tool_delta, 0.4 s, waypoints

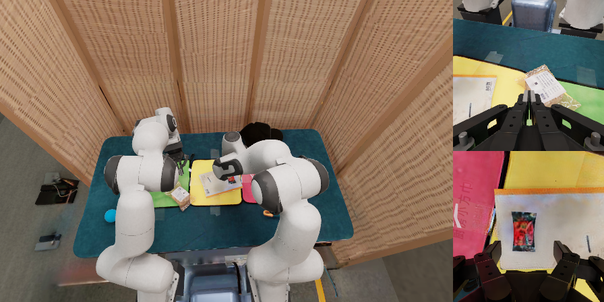R 37 1135 589, 0 100 -1, -96 0 -28, 68. L -219 1075 559, 25 66 -71, -94 0 -33, 1. Camera 1208, 1 84 54, 100 -2 0

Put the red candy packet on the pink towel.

R507494549500499501500 L497500500500500500499
